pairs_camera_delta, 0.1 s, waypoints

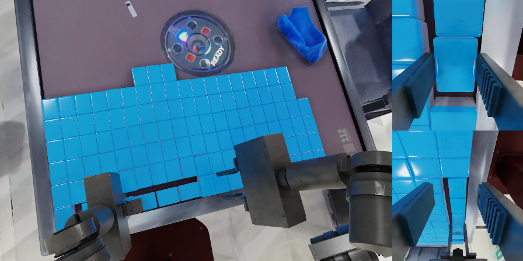R 65 116 536, -47 25 85, 21 96 -17, 41. L -169 175 574, -9 19 98, 22 96 -17, 36. Camera 653, 18 -21 -96

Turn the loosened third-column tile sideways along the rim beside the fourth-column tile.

R: position x=-1 y=+0 z=+0 rotation rx=+0.1 ry=-0.1 rz=-0.2 grip=-1 | L: position x=+2 y=-3 z=-15 rotation rx=-0.1 ry=+0.4 rz=+0.0 grip=+5
